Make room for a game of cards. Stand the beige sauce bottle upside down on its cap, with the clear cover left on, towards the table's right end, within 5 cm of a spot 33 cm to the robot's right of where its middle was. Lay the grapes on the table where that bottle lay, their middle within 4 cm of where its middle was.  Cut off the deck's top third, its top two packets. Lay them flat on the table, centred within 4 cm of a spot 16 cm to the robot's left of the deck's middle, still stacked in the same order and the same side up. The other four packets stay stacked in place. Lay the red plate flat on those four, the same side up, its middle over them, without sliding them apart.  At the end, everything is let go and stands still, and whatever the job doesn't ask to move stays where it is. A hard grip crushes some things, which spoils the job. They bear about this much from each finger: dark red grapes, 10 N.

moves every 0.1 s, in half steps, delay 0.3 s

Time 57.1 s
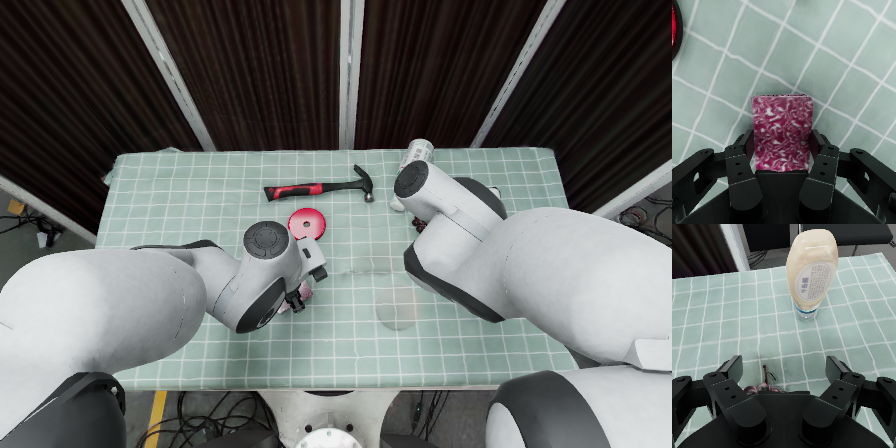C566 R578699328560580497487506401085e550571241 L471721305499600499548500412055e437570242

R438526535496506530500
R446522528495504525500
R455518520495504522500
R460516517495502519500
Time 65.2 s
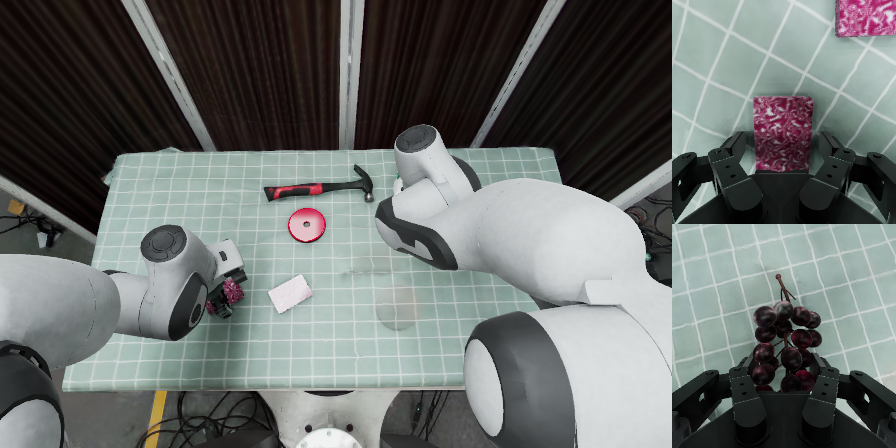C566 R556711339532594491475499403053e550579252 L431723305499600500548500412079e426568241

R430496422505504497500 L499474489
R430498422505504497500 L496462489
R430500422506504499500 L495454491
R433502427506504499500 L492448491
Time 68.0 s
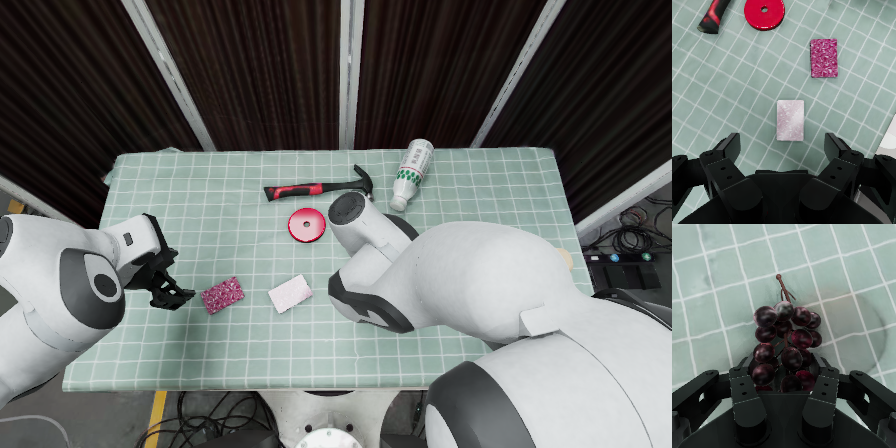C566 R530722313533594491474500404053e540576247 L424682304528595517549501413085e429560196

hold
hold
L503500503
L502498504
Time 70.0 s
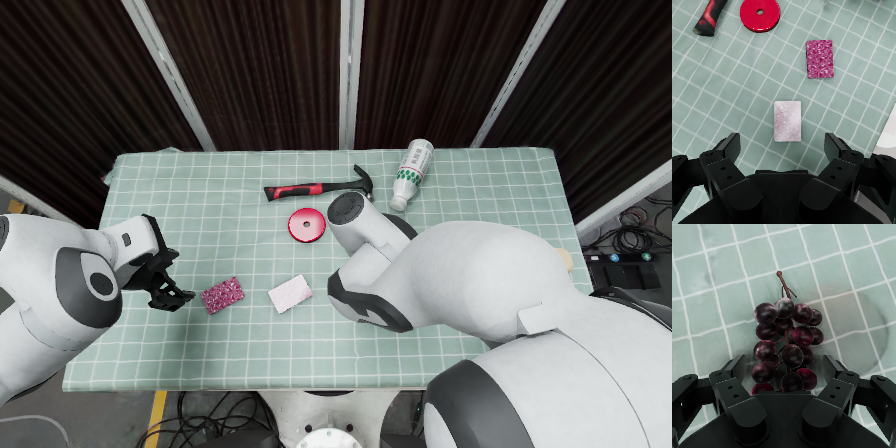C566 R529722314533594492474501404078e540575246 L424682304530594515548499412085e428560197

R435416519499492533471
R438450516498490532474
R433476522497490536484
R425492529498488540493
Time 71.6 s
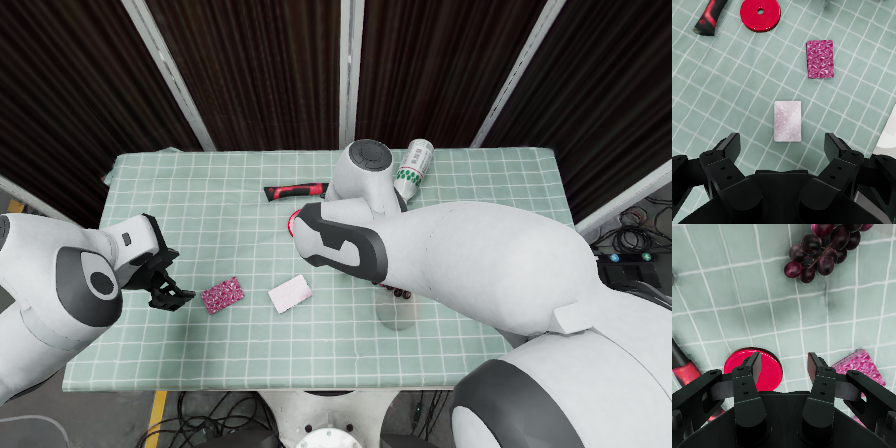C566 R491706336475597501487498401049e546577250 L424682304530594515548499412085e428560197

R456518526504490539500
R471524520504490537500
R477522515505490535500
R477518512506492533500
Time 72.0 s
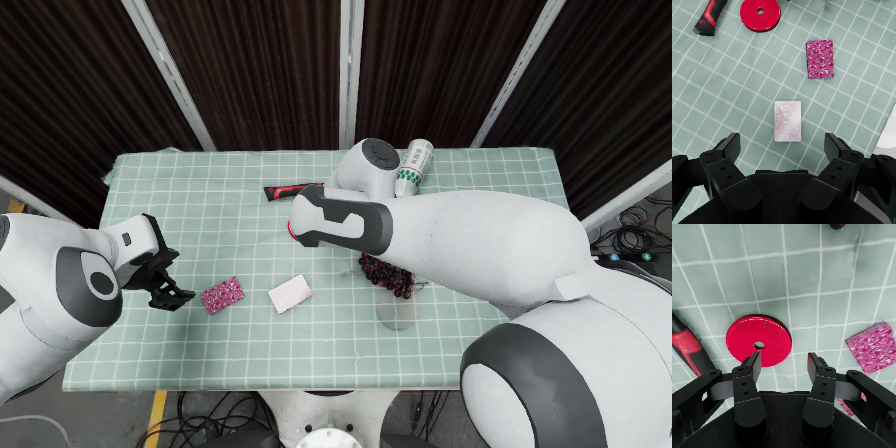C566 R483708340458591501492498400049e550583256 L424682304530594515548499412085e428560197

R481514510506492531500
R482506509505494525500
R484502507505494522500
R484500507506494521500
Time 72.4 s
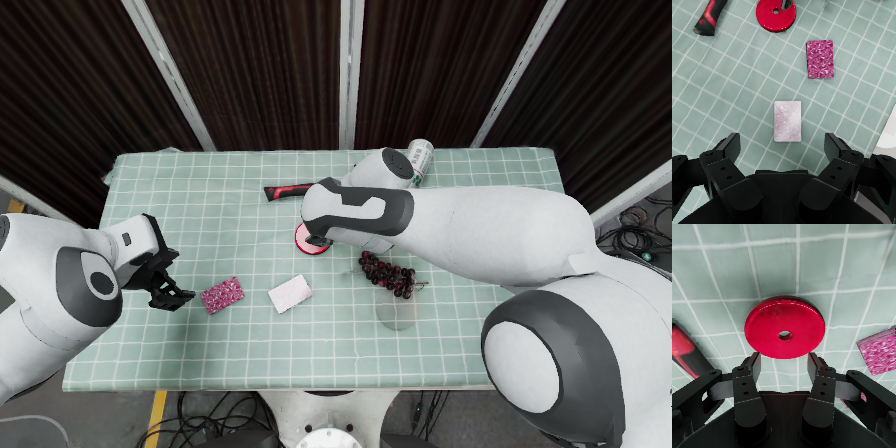C566 R482713341448586501495498400049e556588261 L424682304530594515548499412085e428560197

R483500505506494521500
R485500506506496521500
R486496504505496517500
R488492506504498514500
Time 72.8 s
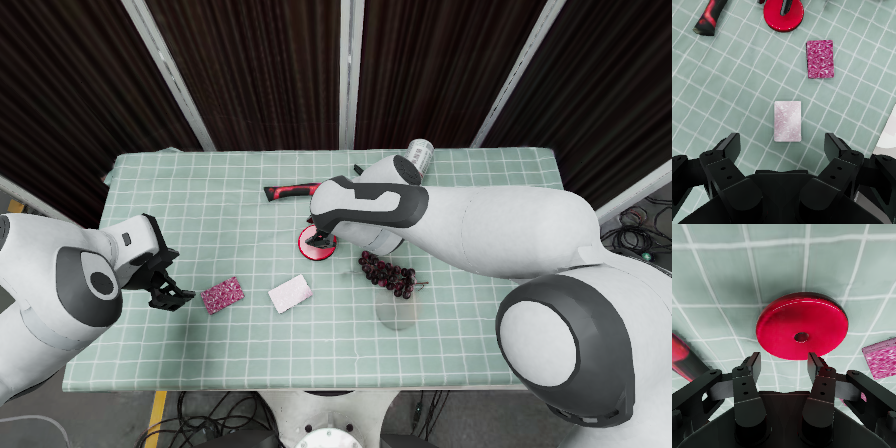C566 R482716341442581500498498400049e561593264 L424682304530594515548499412085e428560197

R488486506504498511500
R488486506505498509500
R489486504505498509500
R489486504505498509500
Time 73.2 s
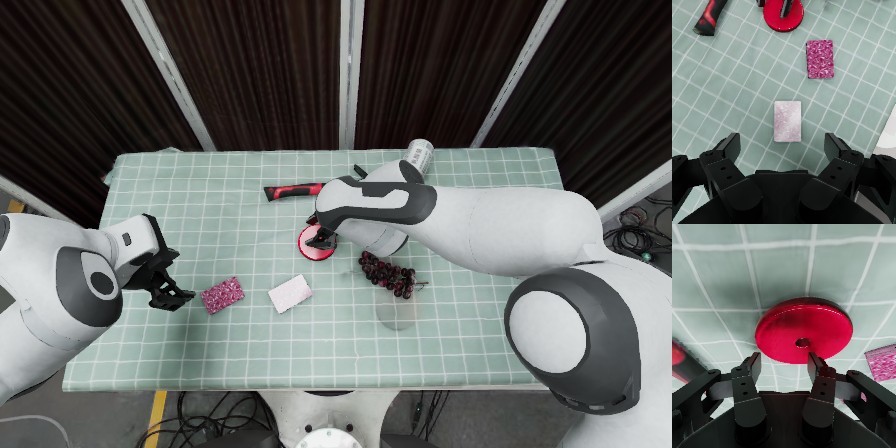C566 R482718341439579500498499400049e564595266 L424682304530594515548499412085e428560197

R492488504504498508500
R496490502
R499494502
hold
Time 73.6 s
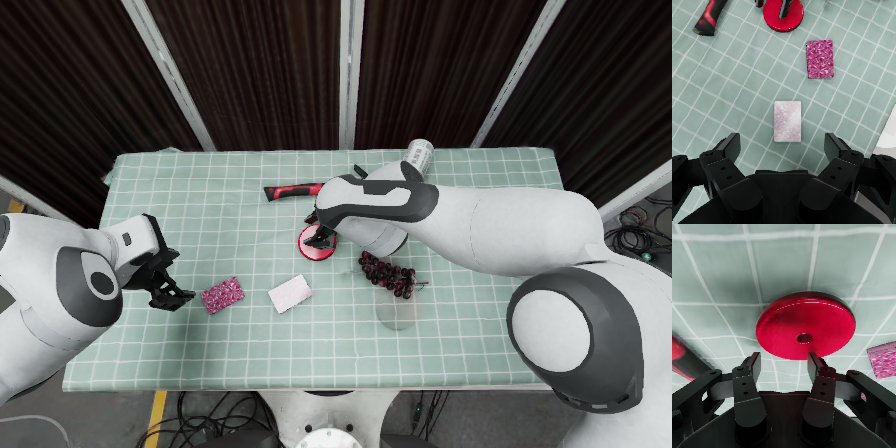C566 R480716342436577501499500400049e565596266 L424682304530594515548499412085e428560197

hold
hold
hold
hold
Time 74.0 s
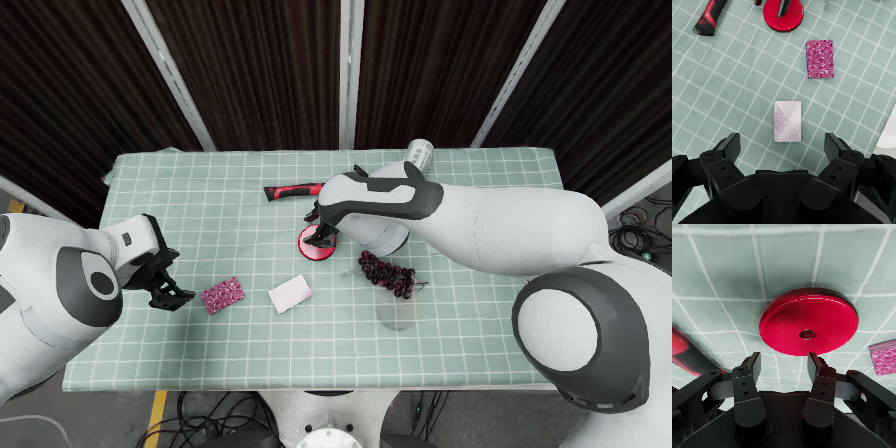C566 R480716342435576501499501400049e566596266 L424682304530594515548499412085e428560197

hold
R507496482
R512492469
R518488453
R524486445
R530484444
R530482447501500493500
R528484453501500493500
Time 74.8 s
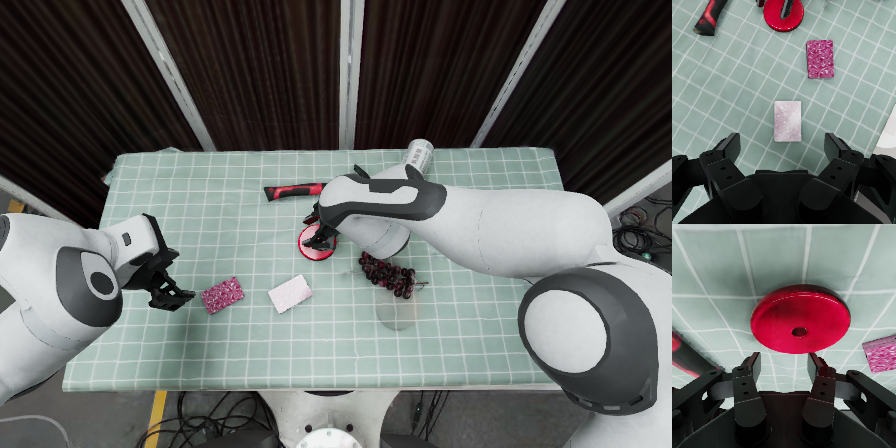C566 R480715339433575501499500400049e567595265 L424682304530594515548499412085e428560197

R523486465501500493500
R521494471501498493500
R519500474501500493500
R519506474502500494500
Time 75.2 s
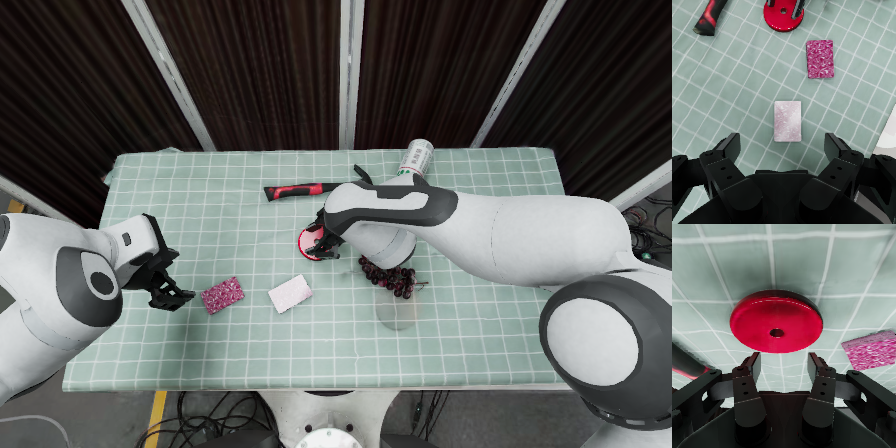C566 R482714334433574500499500400049e570593263 L424682304530594515548499412085e428560197

R519508474
R517508475
R516504480
R513500485
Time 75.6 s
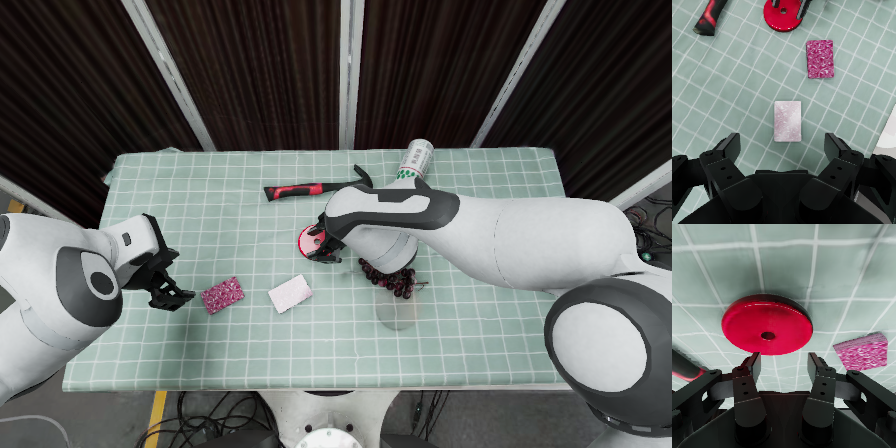C566 R483715332434575500499500400049e570592262 L424682304530594515548499412085e428560197

R512498489
R510498490
R509498492
R509496492
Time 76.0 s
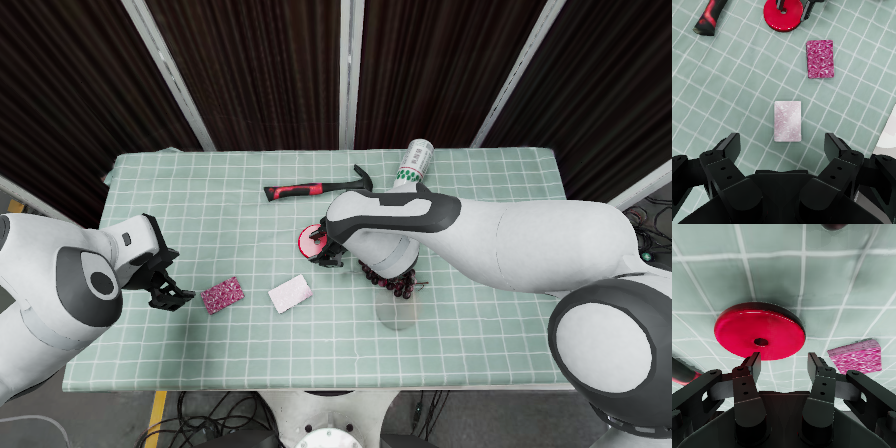C566 R484716330434575500499500400049e571592262 L424682304530594515548499412085e428560197

R508496494
R507496495
R503496497
hold
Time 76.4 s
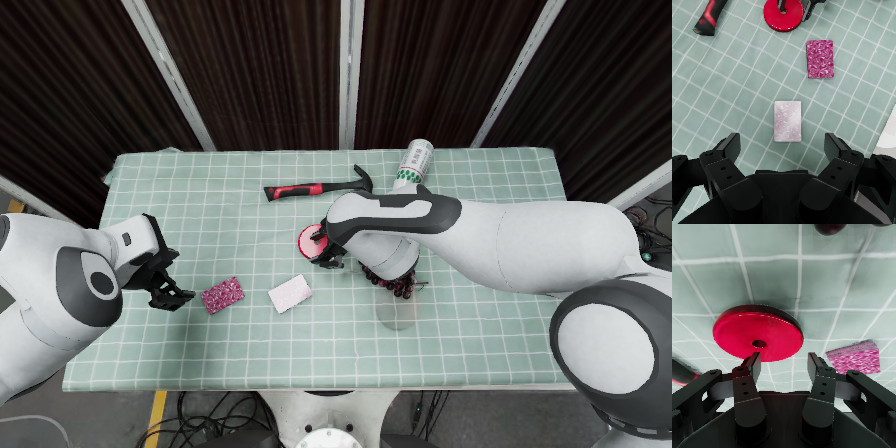C566 R485716330435576501499500400049e571591261 L424682304530594515548499412085e428560197

hold
hold
hold
hold
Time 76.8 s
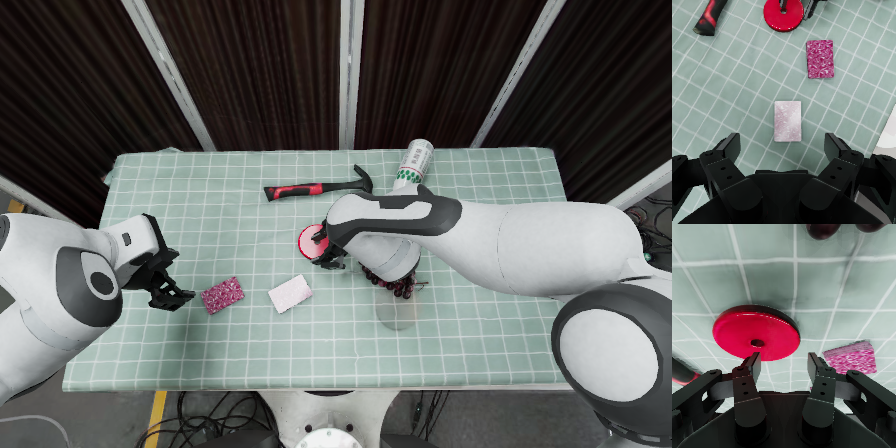C566 R485715329436576501499501400049e570590260 L424682304529594515548499412085e428560197

R499506502
R497510503
R497516503
R497522503
R497522503
R497526503
R498530506
R498530506
R495528506
R494524508
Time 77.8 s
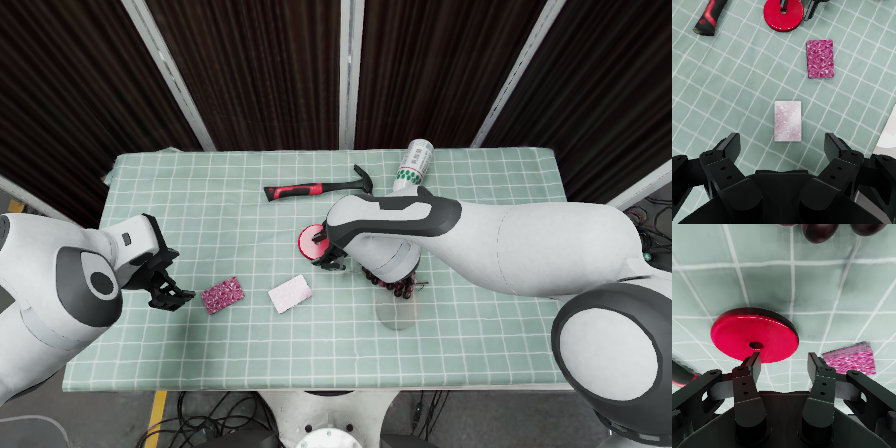C566 R486716329436577501499500400049e571590261 L424682304529594515548499412085e428560197

R494520508
R494518508
R494518508
R494518508
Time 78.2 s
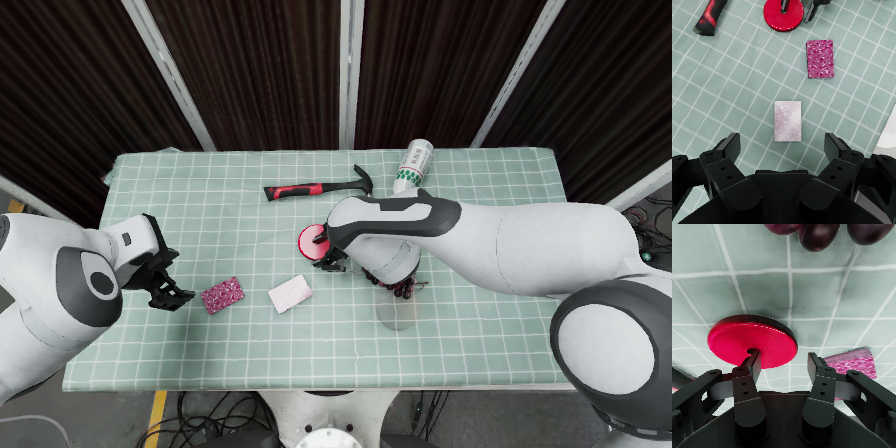C566 R486718328436577501498500400049e571591261 L424682304529594515548499412085e428560197

R494518508
R494516508
R495516506
R498514506
R499512504
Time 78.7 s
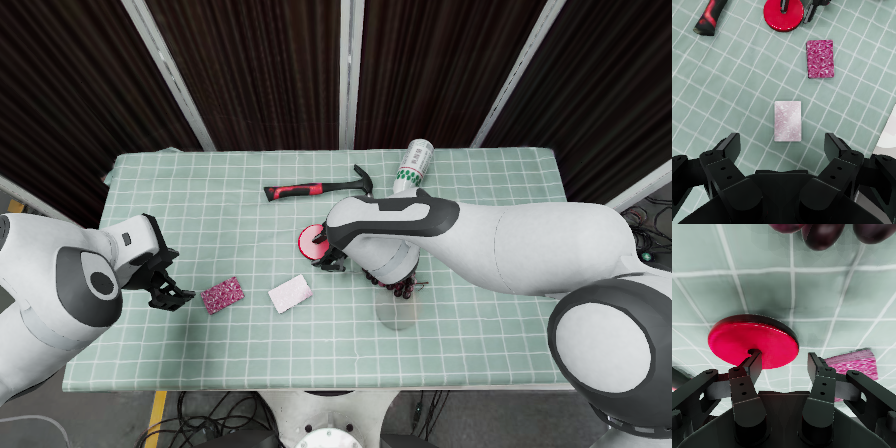C566 R486718329436577501499501400049e571592262 L424682304529594515548499412085e428560197

R500508503
R504506501
R506504499
R507502501
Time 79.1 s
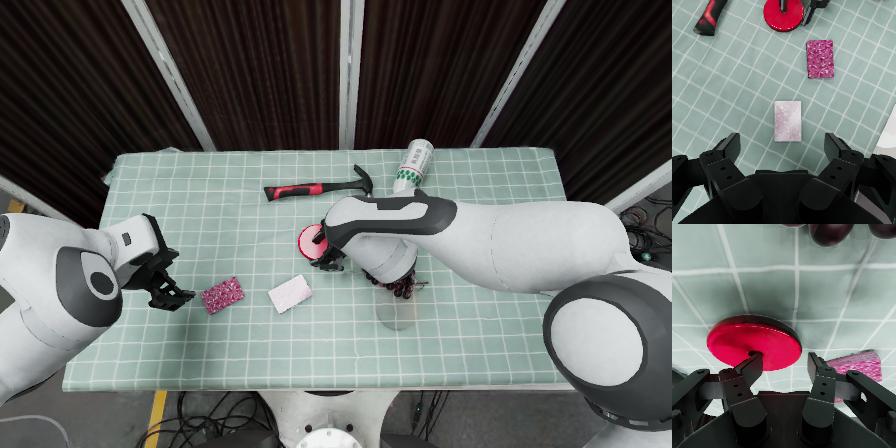C566 R485719329435576501499501400049e570593263 L424682304529594515548499412085e428560197

R507502501
R507502501
R507502501498500499471
R507502501498500499471
R505504497498498499475
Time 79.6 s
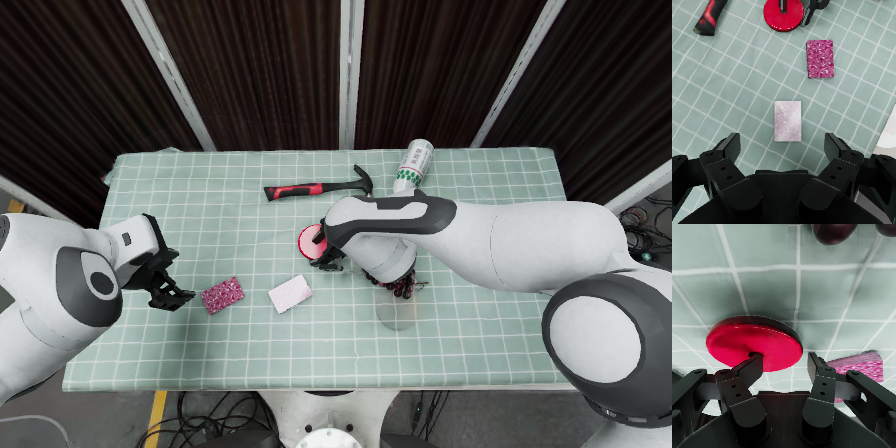C566 R484719329435576501499501400049e571594263 L424682304529594515548499412085e428560197

R507506495498500499484
R505502497498500499493
R503500497
R503492497
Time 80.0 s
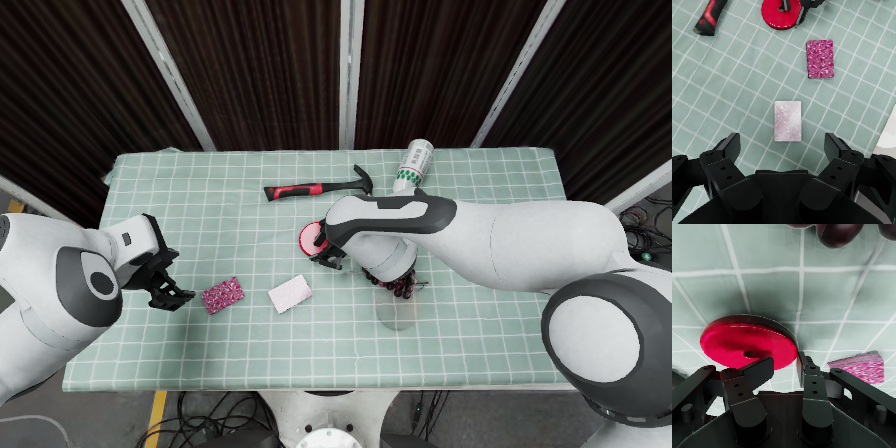C566 R485720330435576501499501400020e570594263 L424682304529594515548499412085e428560197

R503484497
R503464497
R503444497
R499416492
R497392485
R483398455
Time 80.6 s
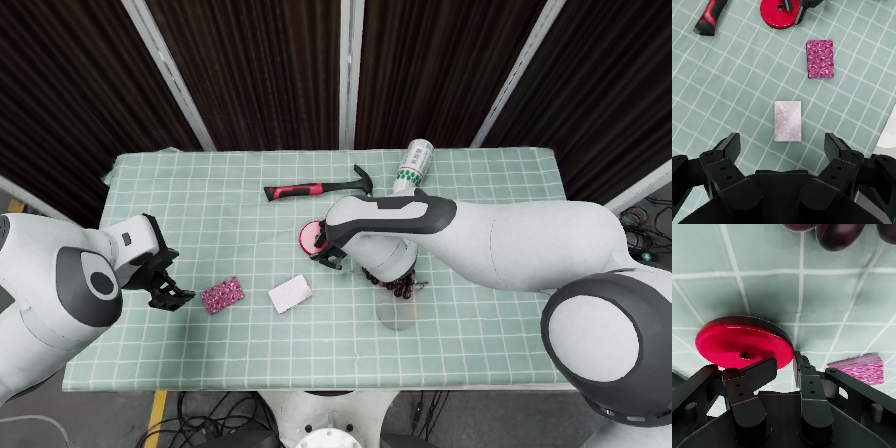C566 R485720330435576501499501400020e570593262 L424682304529594515548499412085e428560197

R474416424501500498500
R465442397
R463464384
R466478384503500497500
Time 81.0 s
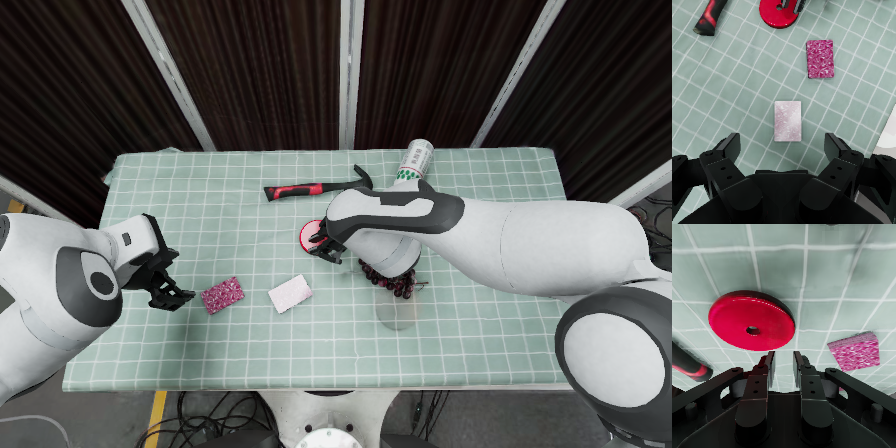C566 R483709329434576502500502400020e570588258 L424682304529594515548499412085e428560197

R469482392
R480484414
R485488426505500497500
R489490437505502497500
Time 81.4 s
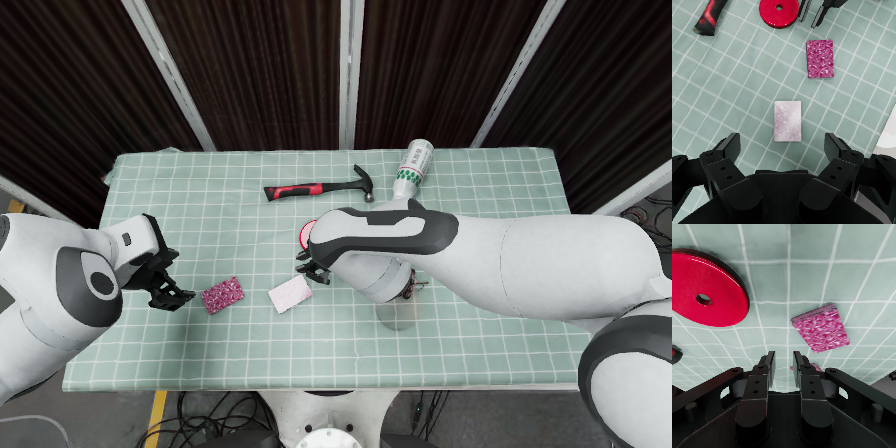C566 R476707314435576502500502400020e570583254 L424682304529594515548499412085e428560197

R489492444
R488494449
R487494456503500503500
R488492464
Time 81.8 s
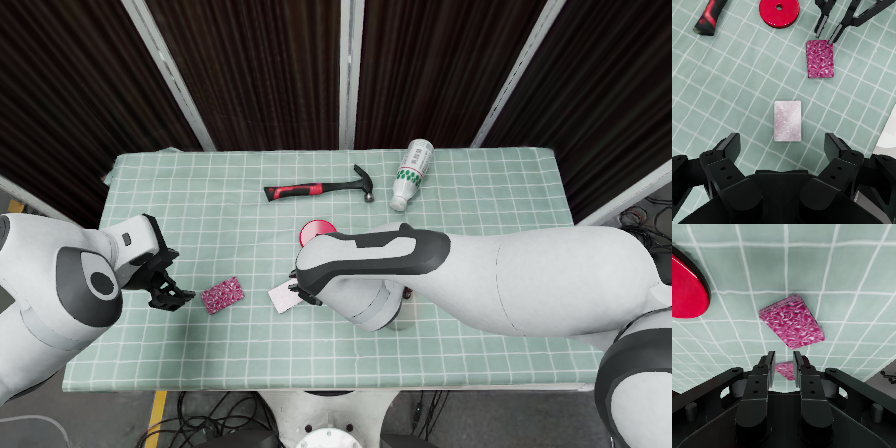C566 R474707306436577503500504400020e571582253 L424682304529594515548499412085e428560197

R492496472
R492502478
R492504481
R492506481
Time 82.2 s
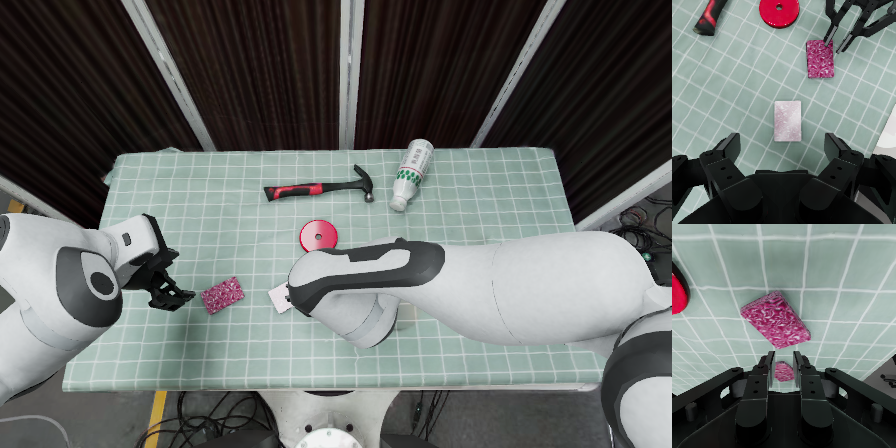C566 R473708301436577504500505400020e571583253 L424682304529594515548499412085e428560197

R491506482
R493502487
R494498488
R495496491
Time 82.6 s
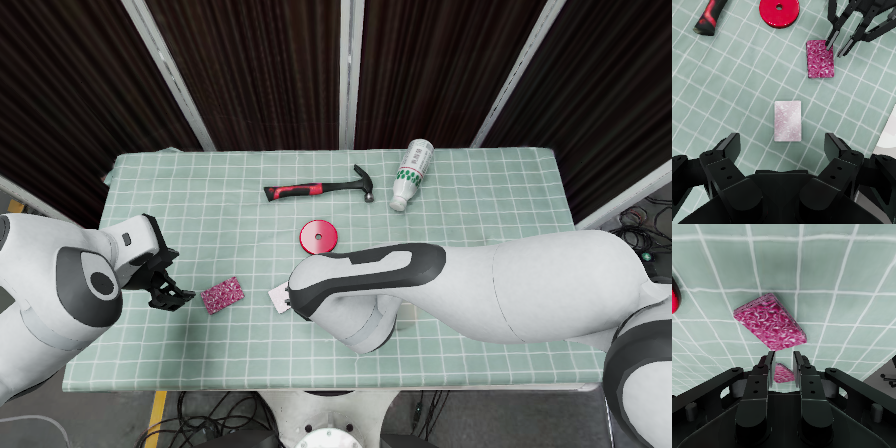C566 R472710300436577504500505400020e573585255 L424682304529594515548499412085e428560197

R496494492
R496494492
R496494492
R496494492
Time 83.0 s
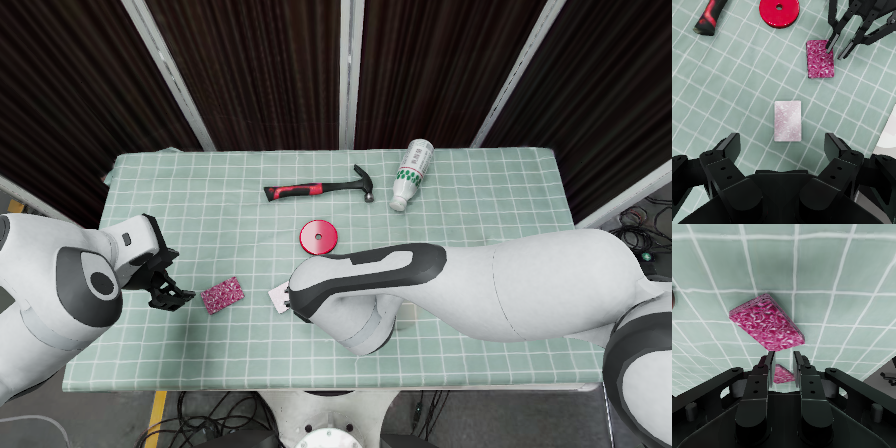C566 R472710299435576504500505400020e574586256 L424682304529594515548499412085e428560197

R496492492
R497494495
R500496497
hold
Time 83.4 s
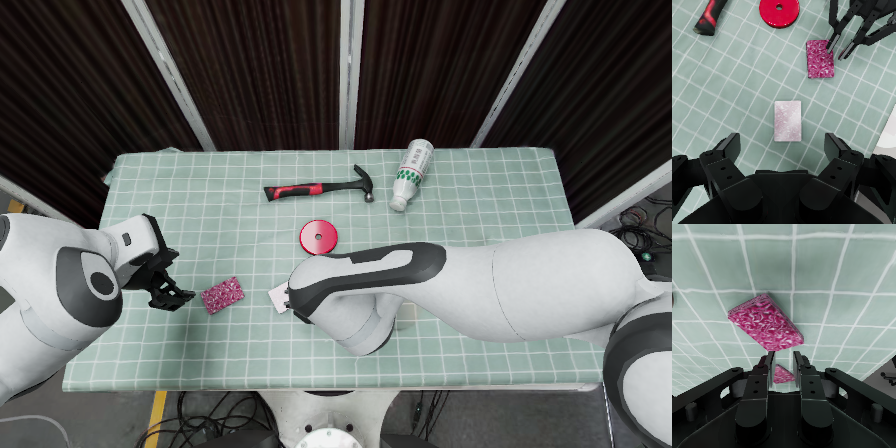C566 R472710299435576504499505400020e574586256 L424682304529594515548499412085e428560197

R504498501
R504498501
R504498501
hold
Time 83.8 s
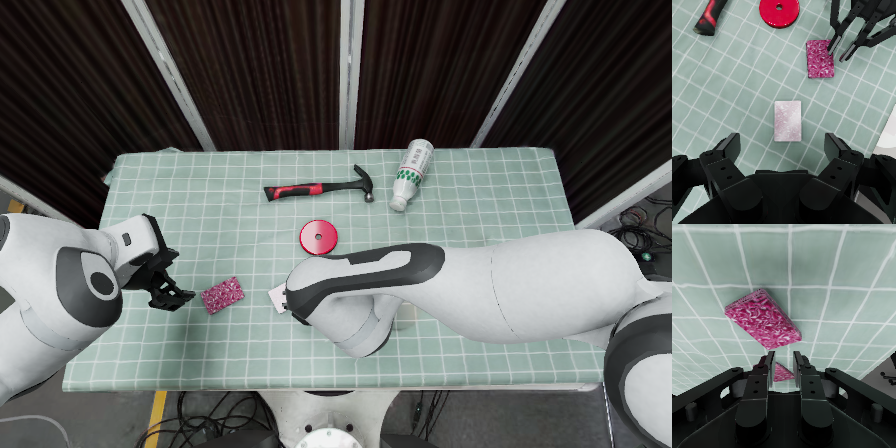C566 R471710298435576504499505400020e574586256 L424682304529594515548499412085e428560197

hold
hold
hold
hold
R509500518498500499529
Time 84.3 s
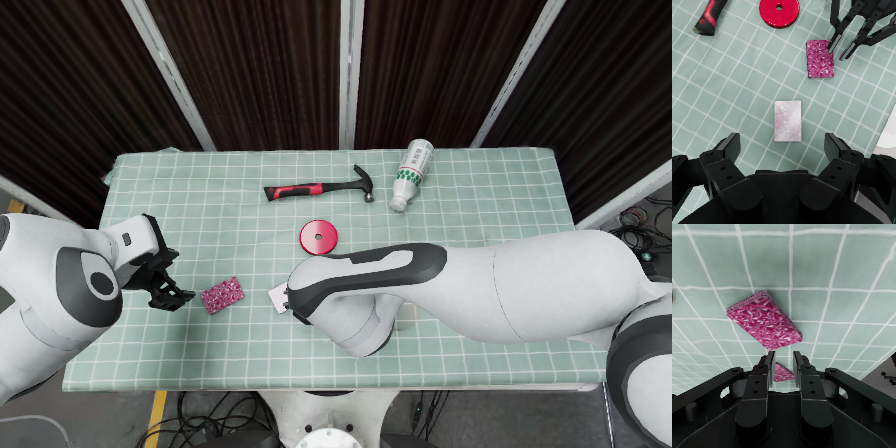C566 R472709298435576504499505400020e574586256 L424682304529594515548499412085e428560197

R517502537498500499529
R528504564498500499525
R534506585497500500517
R531506585498498499508
R530506589
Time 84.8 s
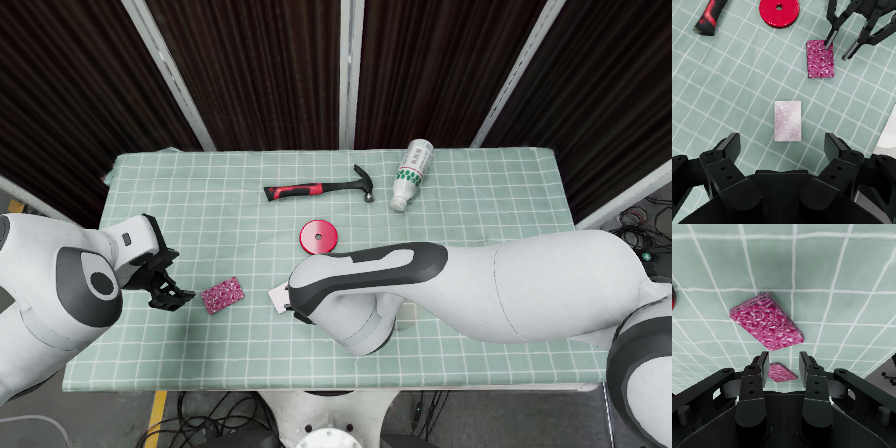C566 R473709301435576504498505400041e574585255 L424682304529594515548499412085e428560197

R528506590497496497500
R526506586496496499500
R523506583494498498500
R522508575494498498500
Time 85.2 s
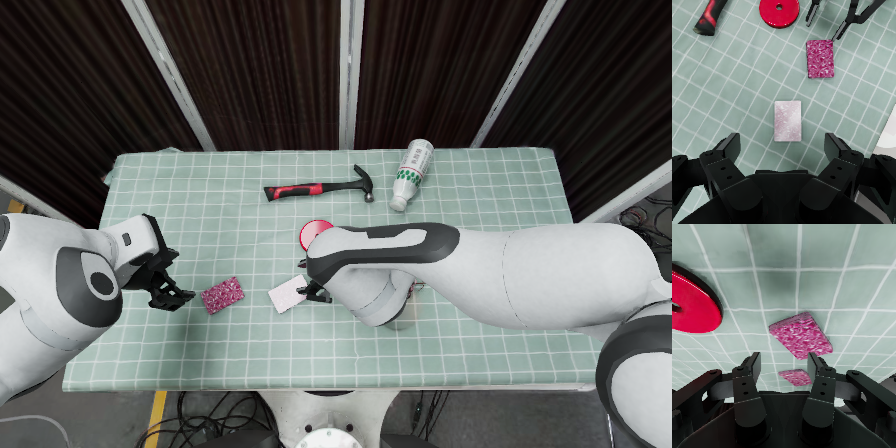C566 R479710313435576505498505400049e572585255 L424682304529594515548499412085e428560197

R518510564494498498500
R514510553494498498500
R511512543494500498500
R504512529494500498500
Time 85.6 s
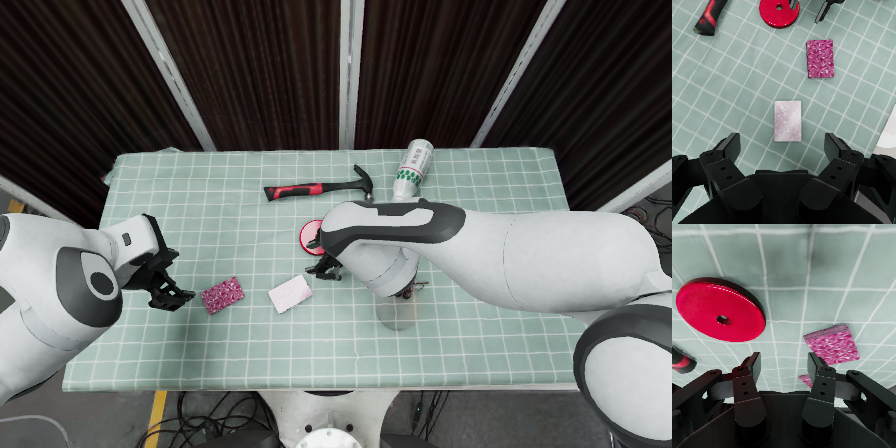C566 R484710324434575504499504400049e571585256 L424682304529594515548499412085e428560197

R501518521493500496500
R499524517493498496500
R500528516493498496500
R500530518493498499500
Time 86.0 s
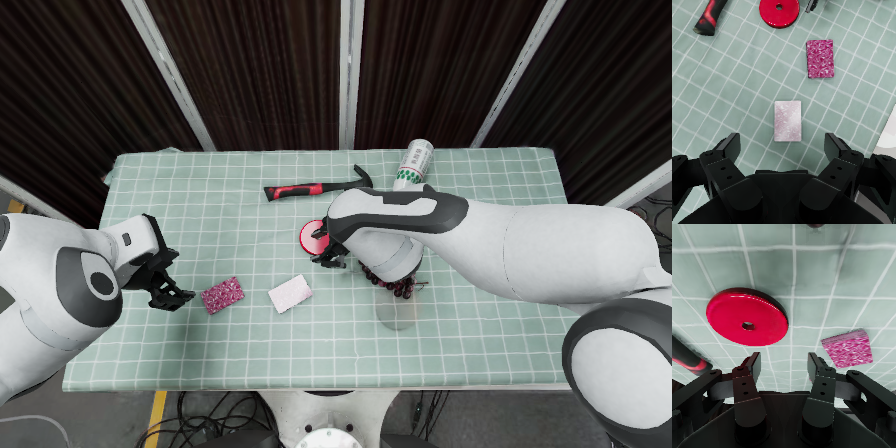C566 R486710329434575504499504400049e570586257 L424682304529594515548499412085e428560197

R500530518493500499500
R502532520493500499500
R500530516493500499500
R497526513493500499500
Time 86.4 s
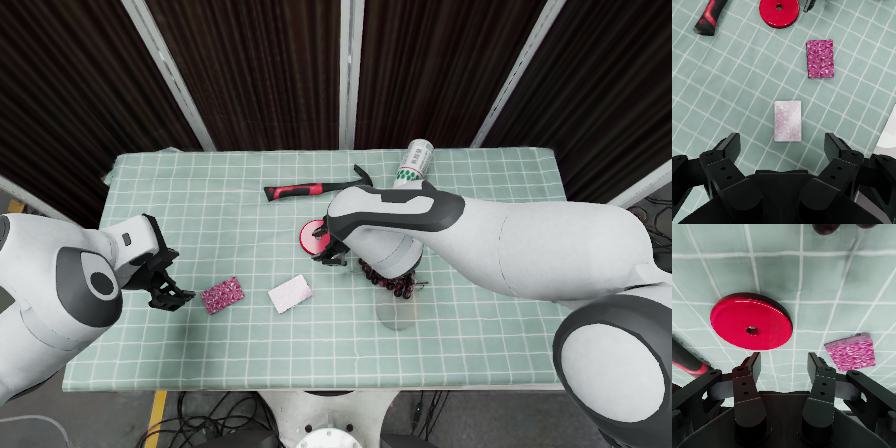C566 R486711330435576503499503400049e569587258 L424682304529594515548499412085e428560197

R495522509493500499500
R494518508493498499500
R495518506
R496516507
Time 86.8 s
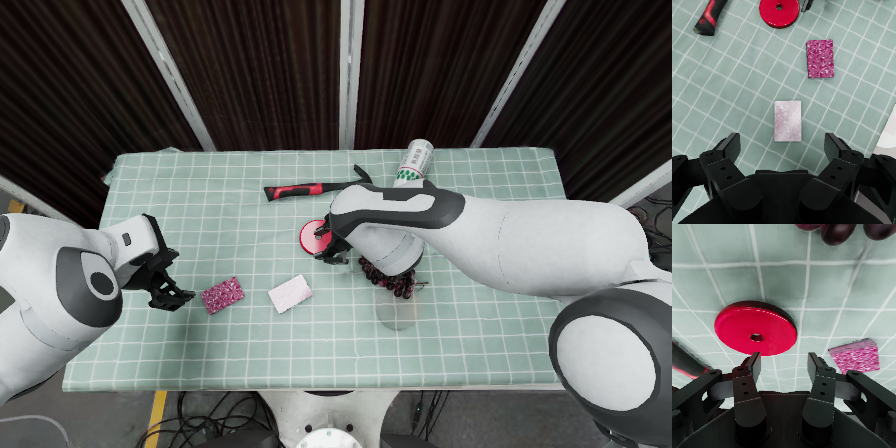C566 R487713332435576503499502400049e569588259 L424682304529594515548499412085e428560197

R496516507
R498512506
R497506503
hold
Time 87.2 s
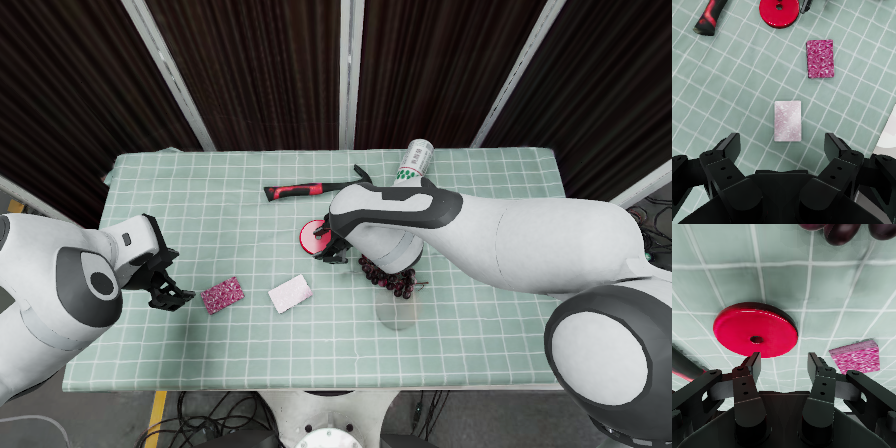C566 R487714332435576501500501400049e569589260 L424682304529594515548499412085e428560197

hold
R501496498
R501496498
R501496498
